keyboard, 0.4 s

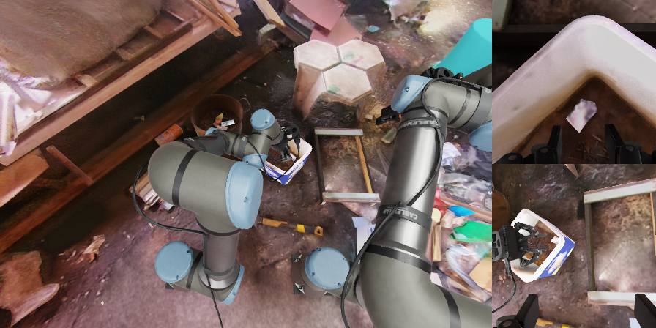R 434 604 467, -31 91 27, 94 33 -6, 87. L 195 935 577, 46 88 11, 7 9 -99, 43. Camera 1016, 1 87 49, 100 -1 0

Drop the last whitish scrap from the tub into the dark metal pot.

L> d14 f26 w3 l1
